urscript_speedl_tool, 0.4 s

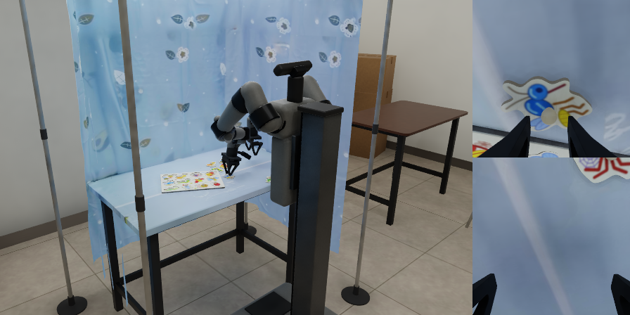R 87 739 2133, 0 100 0, -36 0 93, 88. L -37 796 1960, -15 99 -8, 50 0 -86, 28. Camera 820, 0 34 94, 100 0 0

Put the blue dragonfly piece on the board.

speedl(in_tool([0.000, 0.000, 0.000, 0.00, 0.00, 0.00]), a=5) # right
rq_move(1) # right
speedl(in_tool([0.004, 0.001, 0.019, 0.00, 0.00, 0.00]), a=5) # left
rq_move(172) # left
